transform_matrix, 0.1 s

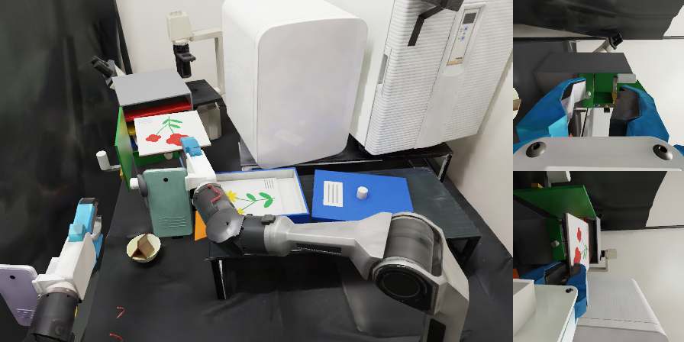R 461 110 304, 95 32 -1, 2 -3 100, 7. L 360 302 222, 100 8 0, 0 0 100, 40. Camera -219 32 744, 79 -9 -61, -12 -99 -1
right matrix: -0.324 0.024 0.946 0.461 0.946 -0.025 0.325 0.110 0.032 0.999 -0.014 0.304; gripper: 0.007
left matrix: -0.077 0.001 0.997 0.360 0.997 0.000 0.077 0.302 0.000 1.000 -0.001 0.222; gripper: 0.040

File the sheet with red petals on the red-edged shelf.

right matrix: -0.264 0.012 0.964 0.459 0.965 0.012 0.264 0.119 -0.008 1.000 -0.015 0.313; gripper: 0.000
left matrix: -0.078 0.001 0.997 0.360 0.997 0.001 0.078 0.302 -0.001 1.000 -0.001 0.222
